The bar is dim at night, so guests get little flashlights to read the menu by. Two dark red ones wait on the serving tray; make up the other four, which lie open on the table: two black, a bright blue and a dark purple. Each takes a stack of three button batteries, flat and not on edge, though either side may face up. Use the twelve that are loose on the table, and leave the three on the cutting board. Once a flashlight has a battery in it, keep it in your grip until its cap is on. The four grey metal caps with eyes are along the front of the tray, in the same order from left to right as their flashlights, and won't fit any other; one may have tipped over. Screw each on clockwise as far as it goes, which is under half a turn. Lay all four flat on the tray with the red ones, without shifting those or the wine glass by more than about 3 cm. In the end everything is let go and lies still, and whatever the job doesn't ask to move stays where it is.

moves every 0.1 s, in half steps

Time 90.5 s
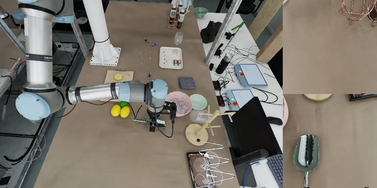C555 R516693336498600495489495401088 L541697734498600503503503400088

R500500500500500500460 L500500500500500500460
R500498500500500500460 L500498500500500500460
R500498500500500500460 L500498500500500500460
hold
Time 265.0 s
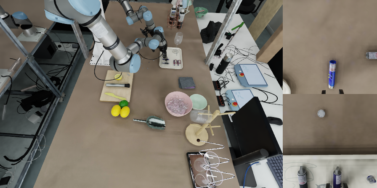C555 R561749529533594497511499599025 L536738589530594518449500586024

hold
R500484498
R500468498
R500438498500500500493
R502414498500500500493
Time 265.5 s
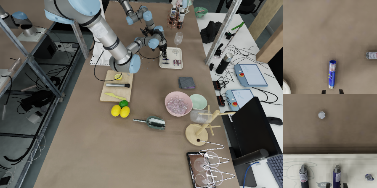C555 R560746529533594497511499599025 L536738589530594518449500586024

R504426498498500500493
R504444498
R504466498
R504482498
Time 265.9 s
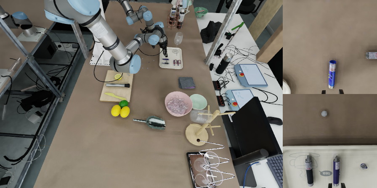C555 R560739529533594497511500599018 L536738589530594518449500586024

R504488498
R504494500
R504496500
hold
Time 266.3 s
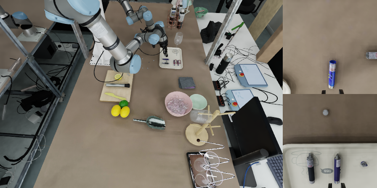C555 R561737529533594496511500599018 L536738589530594518449500586024

hold
hold
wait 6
R494498500500498502500
R484488501496488504500
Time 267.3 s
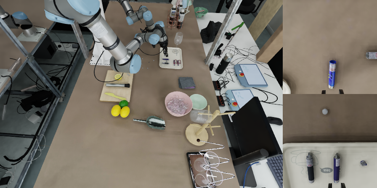C555 R561738529533594496511500599018 L536738589530594518449500586024

R468474502493476511500
R448454501489460519500
R428438501486446525500
R412420498486434531500
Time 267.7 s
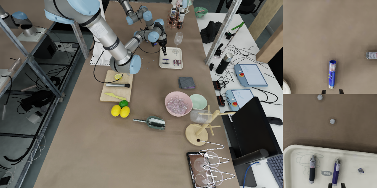C555 R556733530527596497496504600018 L536738589530594518449500586024

R399406495486424535500
R389398489488418537500
R383394486490416537500
R385396484494420534500
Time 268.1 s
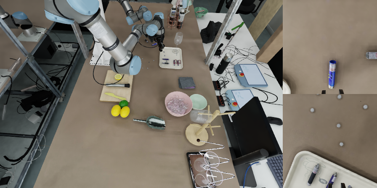C555 R543721529513599499463506593018 L536738589530594518449500586024

R393404481496426532500
R407416482500438526500
R429436485499454520500
R453458489501470514500
